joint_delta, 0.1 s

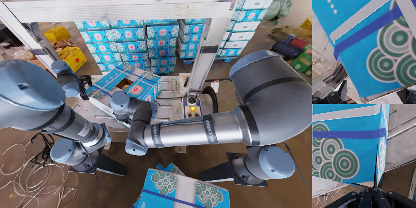R joints -1 -121 -86 -47 79 112, 206 256 138, 20 26 -94, -39 -86 -32, 0. L joints -56 -80 -135 -39 92 92, 414 601 135, 20 17 -96, -82 -51 -26, 88. Camera -115 3 757, 59 7 -80, 7 -100 -4

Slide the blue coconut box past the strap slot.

R491497508496498494499 L495492511498501495500
